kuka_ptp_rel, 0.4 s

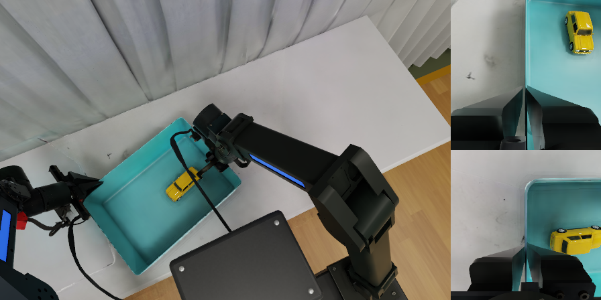R joints 23 124 83 -42 -7 6, 384 -67 90, 9 13 -99, -31 95 10, 3. L joints 14 140 101 -56 45 -94, 454 242 99, 15 -70 -70, -94 -31 12, 3. Camera 186 7 844, 28 -12 -95, -40 -92 0

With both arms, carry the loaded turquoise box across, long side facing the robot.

R: PTP_REL {A1 -5.36, A2 -4.23, A3 -3.18, A4 -1.60, A5 -0.29, A6 -3.54}
R: GRIP(0.0)
L: PTP_REL {A1 -5.70, A2 -1.67, A3 0.41, A4 1.83, A5 0.14, A6 -5.30}
L: GRIP(0.0)
